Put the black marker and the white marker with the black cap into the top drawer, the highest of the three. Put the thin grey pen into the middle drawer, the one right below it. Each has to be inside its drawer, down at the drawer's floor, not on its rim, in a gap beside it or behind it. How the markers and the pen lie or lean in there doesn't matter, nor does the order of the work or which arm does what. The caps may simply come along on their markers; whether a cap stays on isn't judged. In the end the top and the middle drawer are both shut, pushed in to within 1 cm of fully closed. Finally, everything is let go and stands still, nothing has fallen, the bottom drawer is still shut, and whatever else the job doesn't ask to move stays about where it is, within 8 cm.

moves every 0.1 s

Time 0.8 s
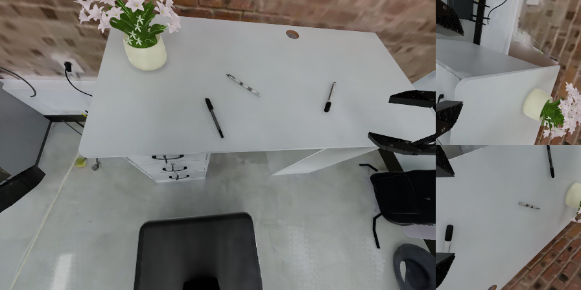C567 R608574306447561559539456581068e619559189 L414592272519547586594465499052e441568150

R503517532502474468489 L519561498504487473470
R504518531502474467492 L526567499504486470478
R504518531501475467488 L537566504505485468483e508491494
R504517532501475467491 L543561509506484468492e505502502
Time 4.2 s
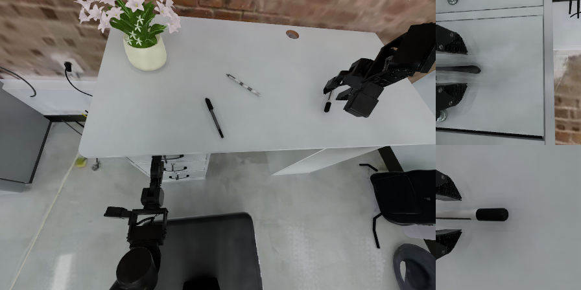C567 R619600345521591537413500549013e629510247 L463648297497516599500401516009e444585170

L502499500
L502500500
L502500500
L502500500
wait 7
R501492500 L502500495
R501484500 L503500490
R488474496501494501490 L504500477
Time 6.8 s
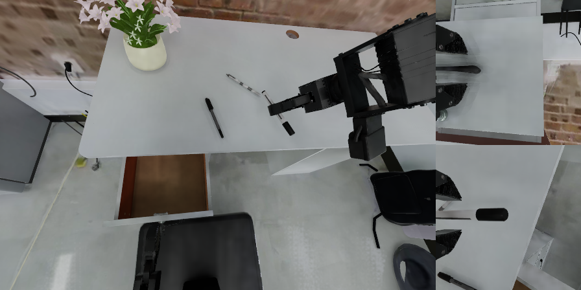C567 R549585312481591538411500455014e627503248 L467648239498516599500401516009e438565148

R437502466500475500490 L504499482
R437502464500475500490 L502499492
R438502463500475500490 L502499496e493503503
R440502462500475500490 L502499499e491505505
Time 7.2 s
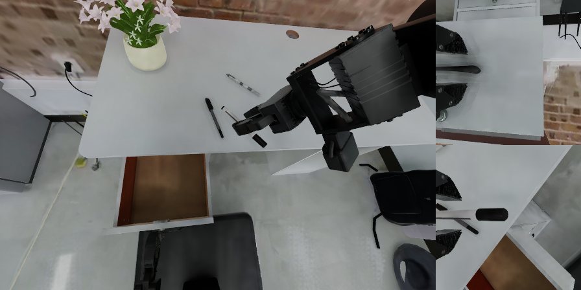C567 R527585301470591530429500430014e618495259 L468648235497517599500401517009e437564147

R441502460500475500490 L502499501
R442501457500475500490 L501499502
R443501455500475500490 L501499502
R446502452500474500490 L501499502
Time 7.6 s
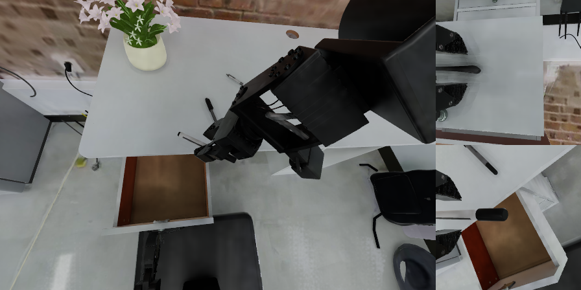C567 R500586282461591516462500408014e597488274 L468648235498516599500401516009e436565148

R448504451500474500490 L501499502
R454514456500474500490 L501499502
R459524460500473500490 L501499502e494504504
R476538474499479500490 L501499502e493505505
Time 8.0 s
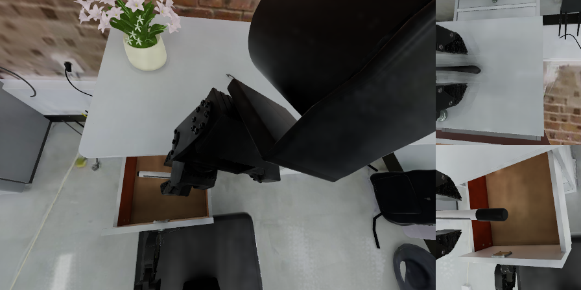C567 R482593267458591502498501400014e577489283 L468648235498517599500401517009e435565149

R489547486499485500490 L502499502
R499541493499493499490 L501499502
R501530494 L501499502
R499514499 L501499502
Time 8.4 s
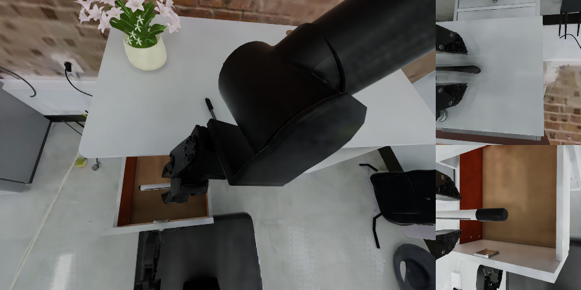C567 R481607264458591497508501400014e571498288 L468648235498517599500401517009e434566149

R500505499 L501499502
R499501500e501504501 L501499502
Re502504501 L501499502
L501499502
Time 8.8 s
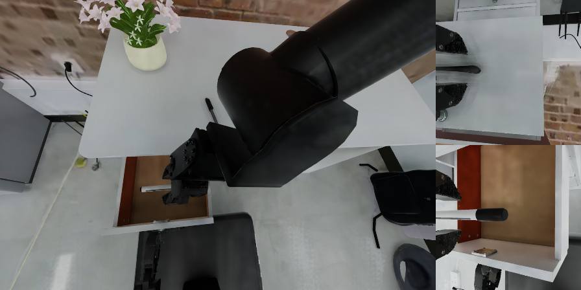C567 R481608263458591497508500400014e571500288 L468648235498517599500401517009e434566149

R499499502 L501499502
L501499502
L501499502
L501499502
L501499502
L501499502
L501499502
L501499502
R500510500 L501499502
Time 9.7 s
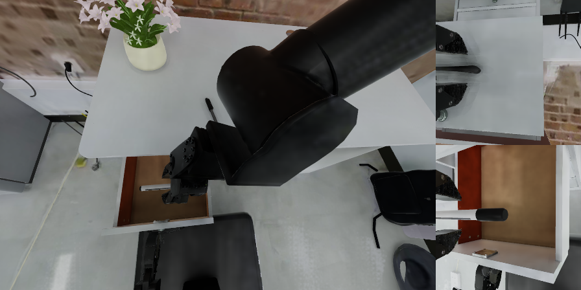C567 R480608264458591497508501400014e570501289 L468648235498517599500401517009e434566149

R500519499 L501499502
R501541496 L501499502
R501557495 L501499502
R504571492e491559506 L501499502
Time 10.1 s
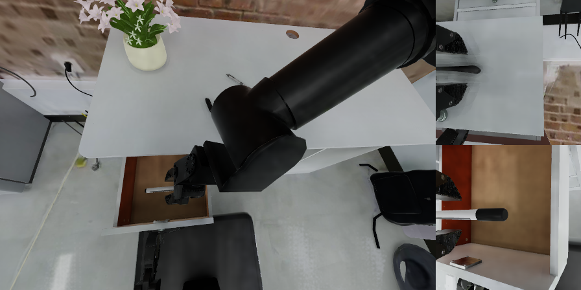C567 R480624264457590498509502400014e567513291 L468648235498517599500401517009e434566149

R504574492e492564501 L501499502
R504573491 L501499502
R502570492 L501499502
R502555494 L501499502
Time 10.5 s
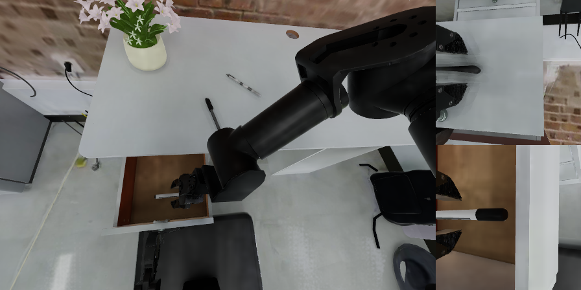C567 R480652262458591497508501400014e564535290 L468648235498517599500401517009e434566149

R503541496e501537491 L501499502
R501527498e506529492 L501499502
R501520497 L501499502
R499510498499501500519 L501499502
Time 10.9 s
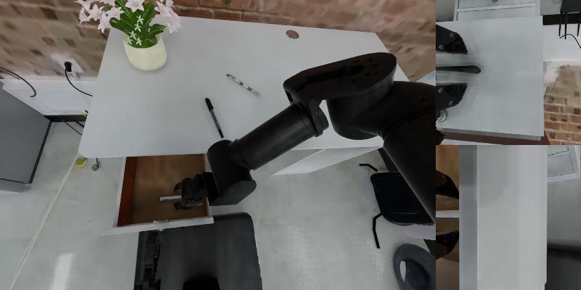C567 R481662262458591497508500400014e564545287 L468648235498517599500401517009e434566149

R499504498500500500519 L501499502
R498501498500500501516e505507497 L501499502
R499501498500500501507e505507497 L501499502
R500500498 L501499502
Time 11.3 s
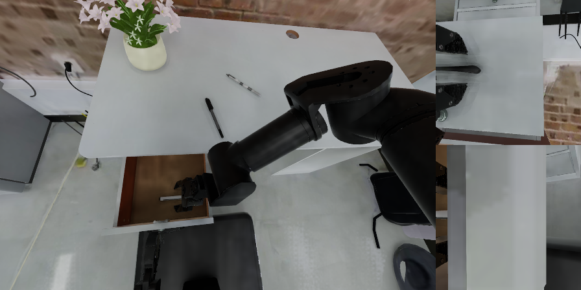C567 R481663262458591497507501400030e565547286 L468648235498517599500401517009e434566149

L501499502
L501499502
R500500498 L501499502
L501499502
L501499502
L501499502
L501499502
L501499502
L501499502
L501499502
R500491500 L501499502
R500482501 L501499502
R499460505 L501499502
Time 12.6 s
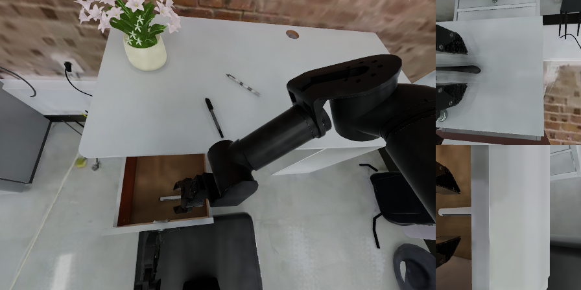C567 R481658260458591497507500400030e566544287 L468648235498517599500401517009e434566149

R499443506 L501499502
R497432507499504498500e511463509 L501499502
R498430506497509495500e506463507 L501499502
R495432507496514493500 L501499502
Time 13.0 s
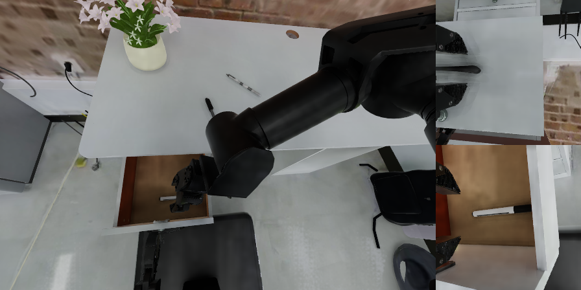C567 R482633261464593496497494400030e569529290 L468648235498517599500401517009e434566149

R495437508496516492500 L501499502
R496439509496516491500 L501499502
R496438510496517490500 L501499502
R499438518496520489500 L501499502
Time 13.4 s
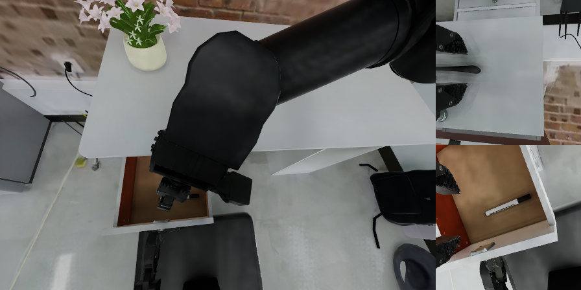C567 R482609262477597494470487405030e566513291 L468648235498517599500401517009e434566149

R503439524495522488500 L501499502
R512449540494526486500 L501499502
R519457552493528484500e504469492 L501499502
R528477565493528484500e506487496 L501499502
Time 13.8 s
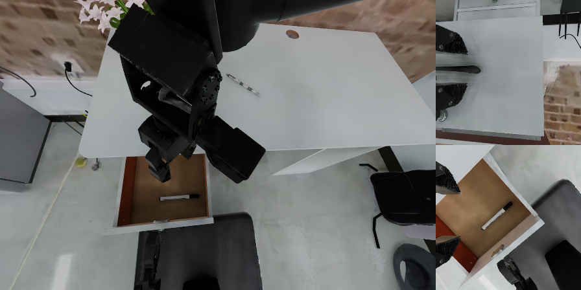C567 R489590276495599486436486424030e565499289 L468648235498517599500401517009e434566149

R531491570493526486500 L501499502
R535501570493525487500 L501499502
R535504569494524487500 L501499502
R533506563495522488500 L501499502
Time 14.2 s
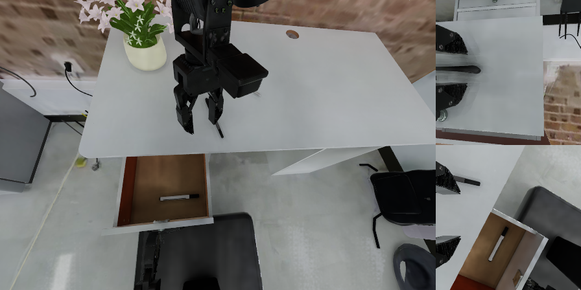C567 R502589298506597475415492448030e564500289 L468648235498517599500401517009e434566149

R531507559495520489500e485534507 L501499502
R522505542497514492500e490533506 L501499502
R512506526498509496500 L501499502
R502501510499503499500 L501499502
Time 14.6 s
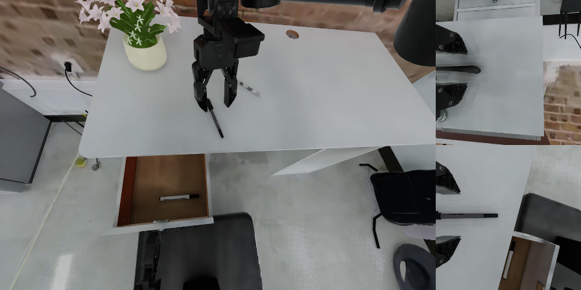C567 R512591314511594468406500466030e560511291 L468648235498517599500401517009e434566149

R501501505 L501499502
L501499502
L501499502
L501499502
L501499502
L501499502
L501499502
L501499502
L501499502
L501499502
L501499502
L501499502
R500504499 L501499502
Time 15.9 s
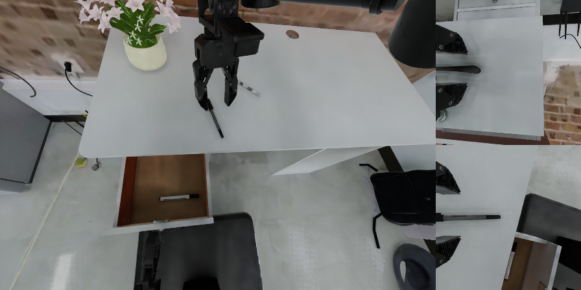C567 R512591315512594468406500467030e559512291 L468648235498517599500401517009e434566149

R499508498 L501499502
R499517495 L501499502
R499524493 L501499502
R500520494e504517501 L501499502
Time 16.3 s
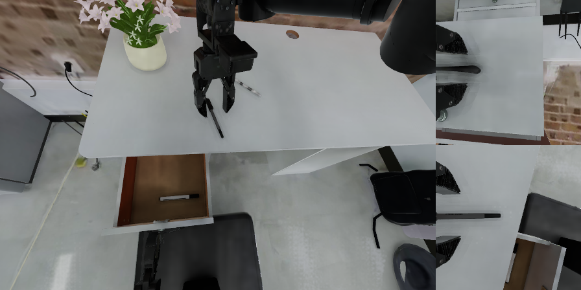C567 R512598314512594469406501466030e559514292 L468648235498517599500401517009e434566149

R501513496e506515501 L501499502
R499506497499500501469 L501499502
R498502498499500501469 L501499502
R499500500500500500477 L501499502
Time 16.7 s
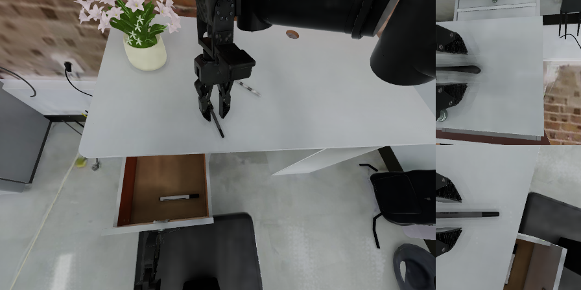C567 R512600313512594468406500466008e560518292 L468648235498517599500401517009e434566149

R499499500500500500492 L501499502
R500499500500500500492 L501499502
R500499500500500500492 L501499502
L501499502
L501499502
L501499502
L501499502
L501499502
L501499502
L501499502
L501499502
L501499502
L501499502
L501499502
L501499502
L501499502
R500495501 L501499502
R500490501 L501499502
R498481497500507501492 L501499502
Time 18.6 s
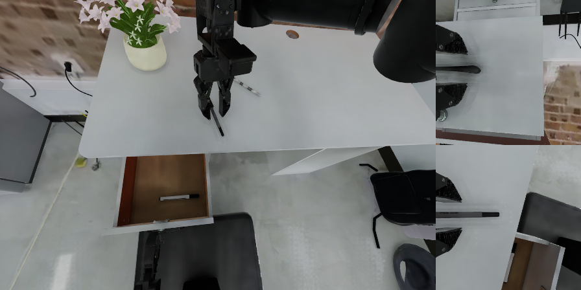C567 R512597313511594467405500468008e562515291 L468648235498517599500401517009e434566149

R496474492500514502492 L501499502
R492472485501522503492 L501499502
R488475478501528503492 L501499502
R487481472501529503492e544468486 L501499502
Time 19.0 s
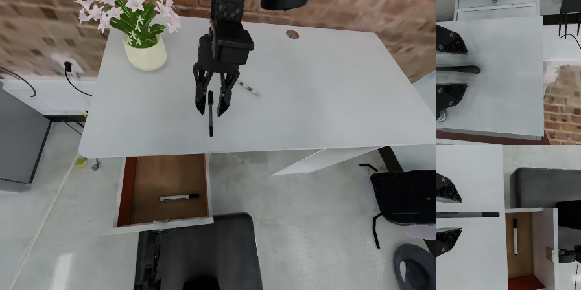C567 R507588307495594467400496503008e576502288 L468648235498517599500401517009e434566149

R486487469501529503492e539474484 L501499502
R483492464500529503492 L501499502
R482496464500529503492 L501499502
R483500462501529503492 L501499502
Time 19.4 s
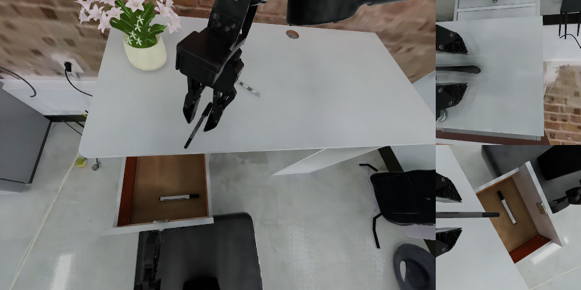C567 R499585295476594474412490547008e587492281 L468648235498517599500401517009e434566149

R483502461501530503492 L501499502
R483502461501529502492 L501499502
R483502464501529502492 L501499502
R484503468502526502492 L501499502
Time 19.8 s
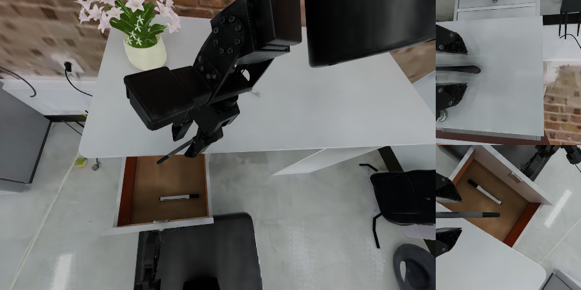C567 R491586282463592489443487581009e587487279 L468648235498517599500401517009e434566149

R486504471502524502492 L501499502
R486505475501523503492e481508510 L501499502
R486506478501522503492e479510511 L501499502
R487509480501522503492 L501499502
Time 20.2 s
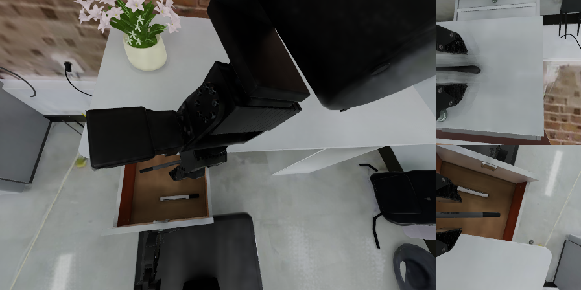C567 R486588274459591503472484595009e580488282 L468648235498517599500401517009e434566149

R488512481501523503492 L501499502
R489518484500527503492 L501499502
R491525486500530503492 L501499502
R496544493500523502492 L501499502
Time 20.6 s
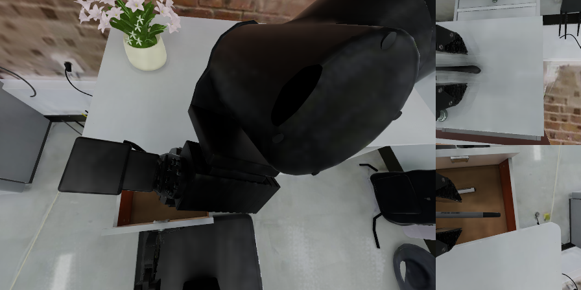C567 R480596269459588523515481597009e569496287 L468648235498517599500401517009e434566149

R499561497499515501492 L501499502
R502572501498508500492 L501499502
R501574503498503500492e494566507 L501499502
R502575505e498566502 L501499502
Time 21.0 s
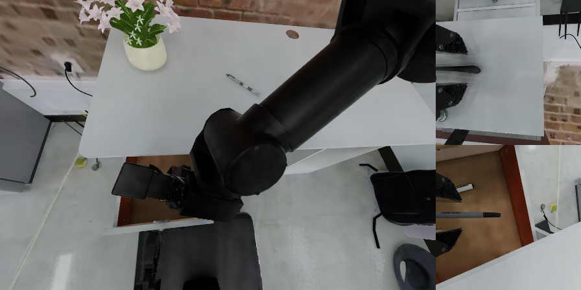C567 R480623270460588527524482595009e564519291 L468648235498517599500401517009e434566149

R503575505 L501499502
R502572505 L501499502
R501570506e499556488 L501499502
R501556505e503549487 L501499502
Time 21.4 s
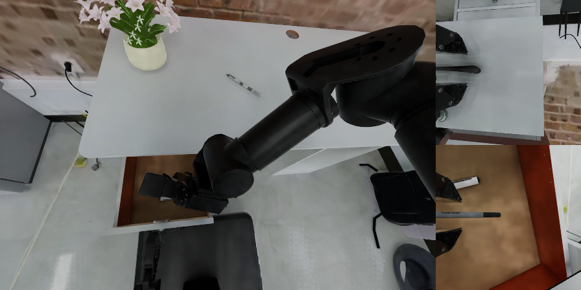C567 R480650272460588526524483595009e563539289 L468648235498517599500401517009e434566149

R502543503 L501499502
R499526504 L501499502
R499520503 L501499502
R499511502500500500518e507518493 L501499502
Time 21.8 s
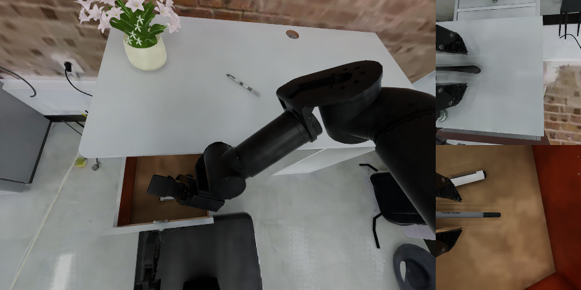C567 R481660273461588526524483595009e563548286 L468648235498517599500401517009e434566149

R499505501500500500518e510517493 L501499502
R498501501500501500515 L501499502
R497500501501501501507 L501499502
L501499502
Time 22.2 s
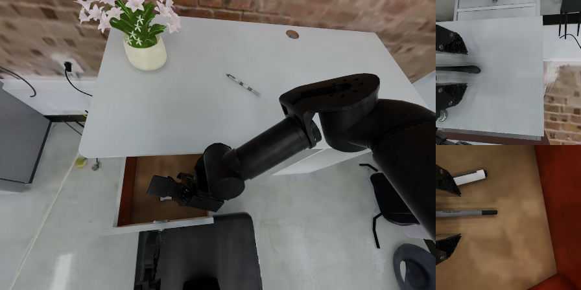C567 R480661273461588526525483595024e565552285 L468648235498517599500401517009e434566149

L501499502
L501499502
L501499502
L501499502
L501499502
L501499502
L501499502
L501499502
L501499502
L501499502
R500491499 L501499502
R500483498 L501499502
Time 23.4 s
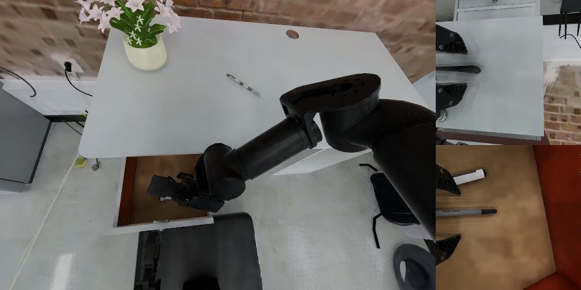C567 R480659273461588527526482595025e566551285 L468648235498517599500401517009e434566149

R499463495 L501499502
R500448494 L501499502
R497435493499500501500e516477507 L501499502
R498431492499501502500e517478506 L501499502
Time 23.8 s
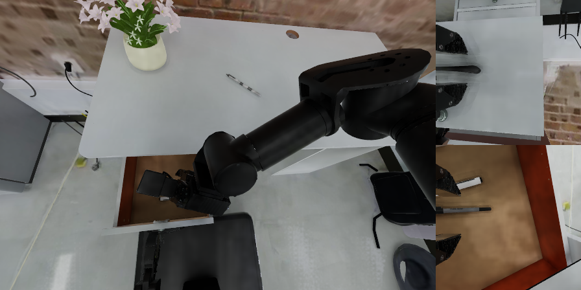C567 R481639271462589527528483595025e570542288 L468648235498517599500401517009e434566149

R496429491499502503500 L501499506
R497429492500502504500 L500499510
R498429494500503504500 L499499523e494509509
R500429494499504504500 L498499532e493512512
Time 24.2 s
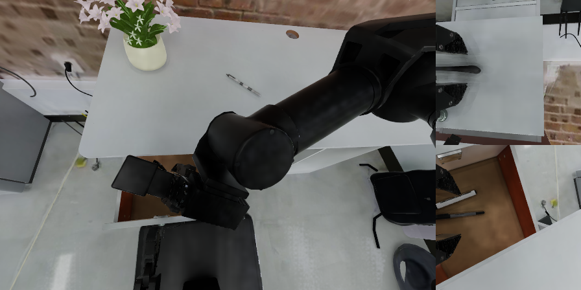C567 R482612268461588527534486593025e576530289 L467648240498517599500401517009e433568151

R505431502500504504500 L496499544
R513433509500504505500 L496499549
R525448523500505505500 L495499553
R534462532500505504500 L495499553
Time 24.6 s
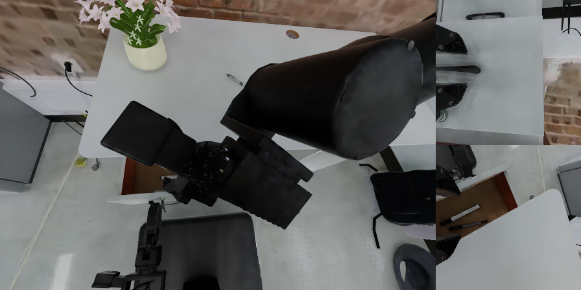C567 R487591272458586529540489591025e587518287 L466648256497517599500401517009e431573156

R542481541499505503505 L495499553
R544491546500504503505 L495499553
R545499551499505502505e552496464 L495499554
R542501554499505502500e540497467 L495499554e506518524
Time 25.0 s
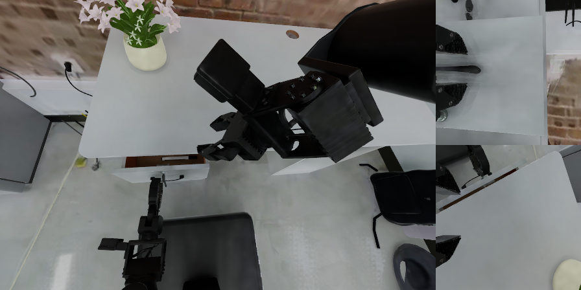C567 R505586289456584530546493589029e611514273 L465648276498516599501401516009e430580165

R540503558499506502500 L496499549e507516522
R537504558499506502500 L496499543
R533505559499506502500 L498499532
R532506560498505502500 L499499524
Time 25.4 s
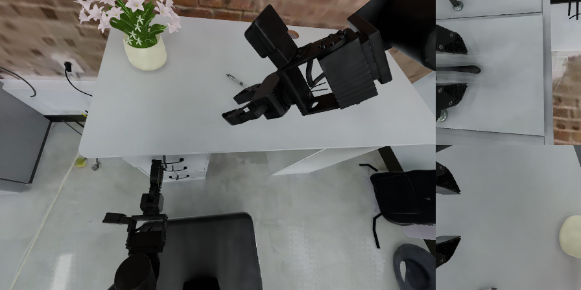C567 R520587312455583533552495585030e620515263 L463648293498516599501401516009e432585173

R531507561498505502500 L500499516
R531507562498506502500 L500499513
R528507557498506502500 L501500508500500499519
R524507553498505502500 L501500504500500499519
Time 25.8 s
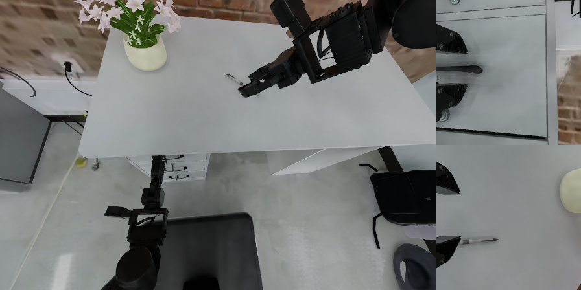C567 R535590339455582534558498581030e619516264 L464648297499516599500401516014e432587176

R517506538499503502500 L499500502500499500516
R512504525 L493501501500498501508e494501506
R504503509 L494501496e493500503
R500501502 L495501492
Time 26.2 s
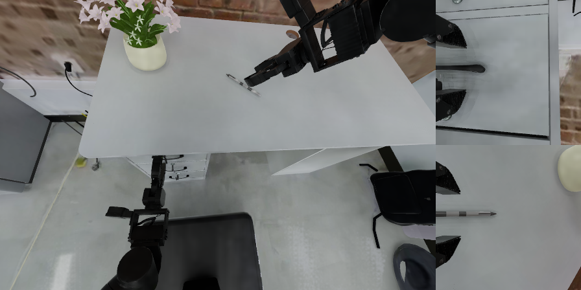C567 R540591348454582535560499580030e618517266 L465647296499515599500401515026e431587176

R498501499 L498501484
R498501499 L498503477498498500500
R498501499 L499512471495498500500
R498501498 L500520468493498500500
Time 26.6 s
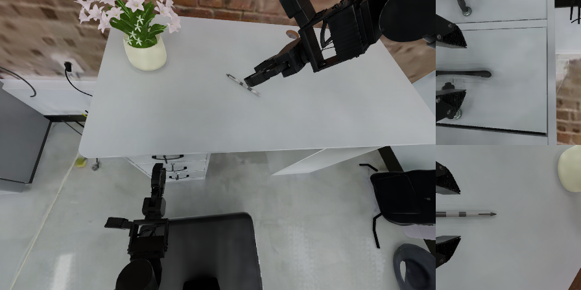C567 R539591348454582535560500580030e617517266 L465648289498518598499402518026e431585172

R498500499 L498539478492497500500
L497555490492497500500
L496563502492497500494
L494564508492497500494
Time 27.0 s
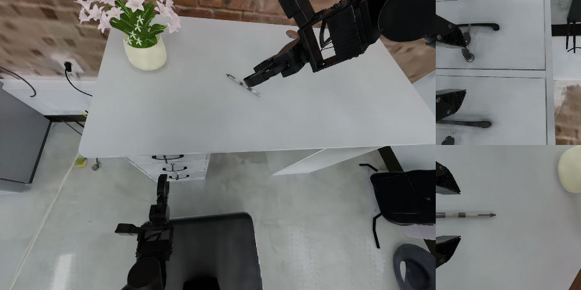C567 R539591348454582535560500580030e617517266 L466671283496530595498405530024e438588177

L494561509493497500494
L494556508494497501500
L494540506495497501500
L494525506497498501500
